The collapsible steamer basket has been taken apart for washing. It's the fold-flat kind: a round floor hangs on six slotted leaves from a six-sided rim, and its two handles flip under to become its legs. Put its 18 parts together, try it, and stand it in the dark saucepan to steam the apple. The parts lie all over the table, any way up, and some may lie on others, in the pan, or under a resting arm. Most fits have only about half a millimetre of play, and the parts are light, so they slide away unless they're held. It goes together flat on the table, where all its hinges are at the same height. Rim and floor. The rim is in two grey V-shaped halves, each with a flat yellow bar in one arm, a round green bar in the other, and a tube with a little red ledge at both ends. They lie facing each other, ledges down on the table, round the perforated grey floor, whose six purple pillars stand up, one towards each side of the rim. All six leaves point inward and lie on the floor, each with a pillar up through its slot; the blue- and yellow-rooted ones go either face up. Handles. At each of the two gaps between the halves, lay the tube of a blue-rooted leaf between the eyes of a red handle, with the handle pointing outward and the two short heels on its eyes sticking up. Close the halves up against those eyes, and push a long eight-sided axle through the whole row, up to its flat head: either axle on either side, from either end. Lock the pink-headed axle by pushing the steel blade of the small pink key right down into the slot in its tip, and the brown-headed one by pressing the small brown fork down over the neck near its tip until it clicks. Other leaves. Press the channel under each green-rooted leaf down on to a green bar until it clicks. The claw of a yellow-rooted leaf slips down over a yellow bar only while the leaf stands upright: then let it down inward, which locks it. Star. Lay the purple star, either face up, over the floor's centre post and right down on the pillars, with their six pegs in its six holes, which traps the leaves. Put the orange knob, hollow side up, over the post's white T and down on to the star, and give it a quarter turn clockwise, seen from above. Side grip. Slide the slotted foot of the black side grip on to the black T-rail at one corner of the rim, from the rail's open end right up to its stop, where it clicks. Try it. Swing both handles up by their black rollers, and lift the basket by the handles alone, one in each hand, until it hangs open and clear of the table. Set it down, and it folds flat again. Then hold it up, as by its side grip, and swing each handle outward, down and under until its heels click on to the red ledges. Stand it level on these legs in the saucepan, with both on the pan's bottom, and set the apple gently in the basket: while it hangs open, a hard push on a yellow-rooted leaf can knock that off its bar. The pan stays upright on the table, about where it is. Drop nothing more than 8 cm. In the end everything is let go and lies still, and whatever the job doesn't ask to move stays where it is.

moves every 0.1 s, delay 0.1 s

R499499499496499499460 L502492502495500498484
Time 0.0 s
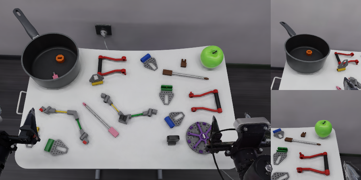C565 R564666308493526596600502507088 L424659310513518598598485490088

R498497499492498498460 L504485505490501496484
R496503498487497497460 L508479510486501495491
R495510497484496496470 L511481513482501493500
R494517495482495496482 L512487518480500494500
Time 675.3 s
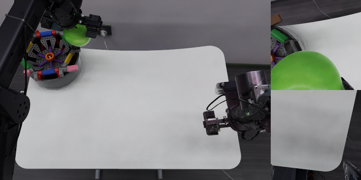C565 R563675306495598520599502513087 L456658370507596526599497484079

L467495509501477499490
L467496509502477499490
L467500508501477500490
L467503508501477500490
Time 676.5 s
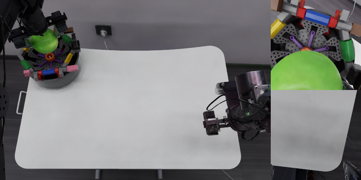C565 R563675306495598520599502513087 L429674372492598517588499548079

L493512501501497501490
L495509503
L496506503
L496504502
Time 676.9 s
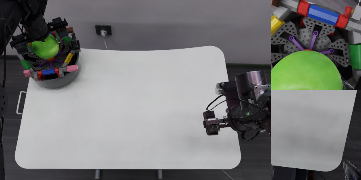C565 R563675306495598520599502513087 L428680371492598516587499549079

L496503502
L496502502
L495502502
L495502502
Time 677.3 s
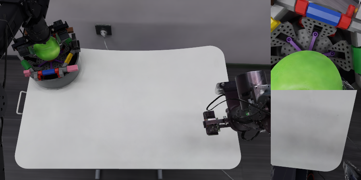C565 R563675306495598520599502513087 L428683371492598517587499550079

L495500502
L496497502
L495496501
L495496501
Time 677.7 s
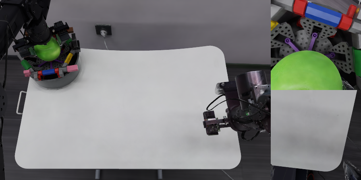C565 R563675306495598520599502513087 L428683372492598517587499550079

L495496501
L495496501
L495496501
L495496501
L496497500
L498497500
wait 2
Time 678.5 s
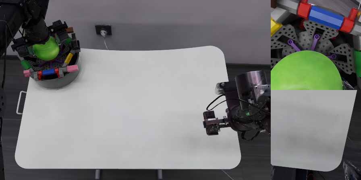C565 R563675306495598520599502513087 L428683372491598518586499550079

hold
L498503500
L498506500
L498505500
L499504501
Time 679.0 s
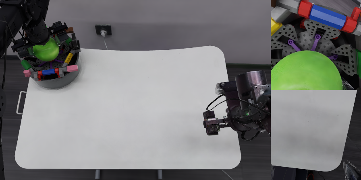C565 R563675306495598520599502513087 L427684372490598517586499550079

L499505501
L500507500
L500508500
L500508500
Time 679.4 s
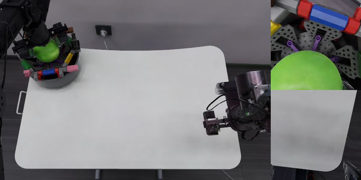C565 R563675306495598520599502513087 L427685372490598518586499551079

L500500500
hold
hold
L500503499
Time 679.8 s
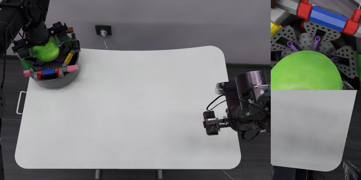C565 R563675306495598520599502513087 L427685372491598519586499551079

L500503499
L500503499500500500514
L499503499500500500509
L500502500500500500507
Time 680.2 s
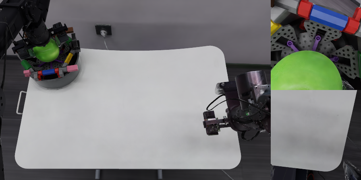C565 R563675306495598520599502513087 L427686371490598518586499551085

hold
hold
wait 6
L501485497
L502471494
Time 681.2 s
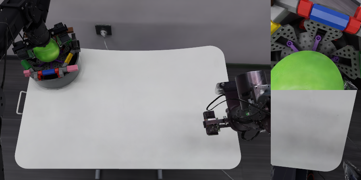C565 R563675306495598520599502513087 L427684372490598518586499551087

L503462490
L504460489
L503467481
L500473474498500499500
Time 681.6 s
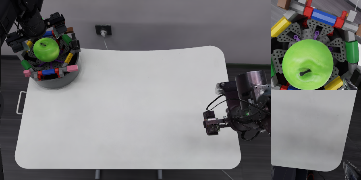C565 R563675306495598520599502513087 L428670369491598520586498551087

L498480468499501498500
L499485464499501497500
L501487467499501496500
L501491467500501496500
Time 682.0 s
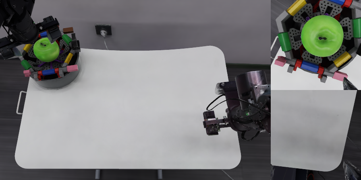C565 R563675306495598520599502513087 L428662356493598519586497550087

L500496464500501496500
L500498466500501497500
L500501466500501497500
L500504464500501497500
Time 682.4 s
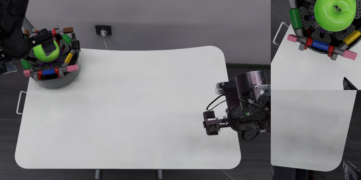C565 R563675306495598520599502513087 L427661342496598519586494550087

L501506465500501496500
L501508467501501496500
L501511466500502497500
L500512467500501497500
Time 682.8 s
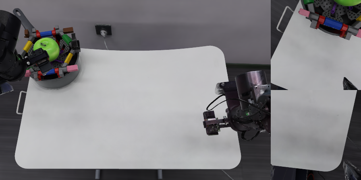C565 R563675306495598520599502513087 L427663328499598520586491549087

L500515468500501497500
L501517469500501497500
L501517472500501497500
L501511482
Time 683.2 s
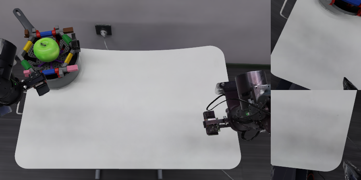C565 R563675306495598520599502513087 L427668316502598520586488549087

L502511487
L501513488
L501513487499501498500
L501510489
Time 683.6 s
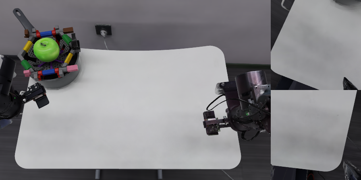C565 R563675306495598520599502513087 L426672311503598521586487549087

L502509491
L502508492
L502507493
L502507493
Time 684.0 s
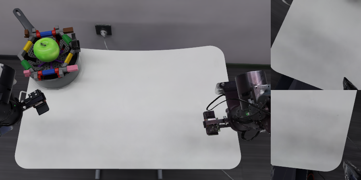C565 R563675306495598520599502513087 L426674308503598521586487549087

L501507493
L501507494
L502505496
L502503498
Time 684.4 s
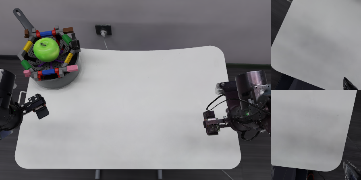C565 R563675306495598520599502513087 L426676306503598521586487549087

L502502499
L502502498
L502502498
L502502498
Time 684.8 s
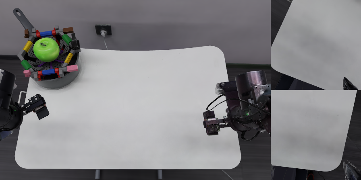C565 R563675306495598520599502513087 L426676306503598521586487549087

L502503498
L502503498
L501502499
L501502499
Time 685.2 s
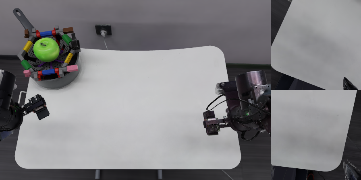C565 R563675306495598520599502513087 L426676306503598521586487548087

L501502499
L501502499
L501502499
L502502499
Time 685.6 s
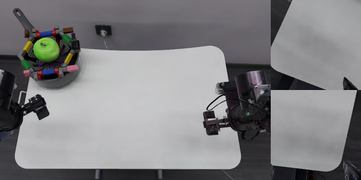C565 R563675306495598520599502513087 L426676306504598521586487548087

hold
hold
hold
hold
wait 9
done
